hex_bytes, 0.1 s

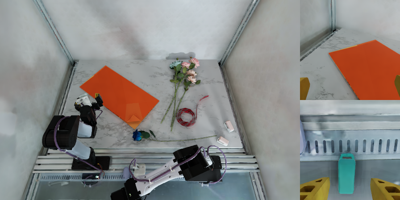R -44 929 56, 3 98 19, 100 -3 -1, 46. L -364 843 512, -31 16 94, 94 -13 33, 93. Camera 967, 1 86 51, 100 -1 0

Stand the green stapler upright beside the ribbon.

801803825800800800835800800800800800800000
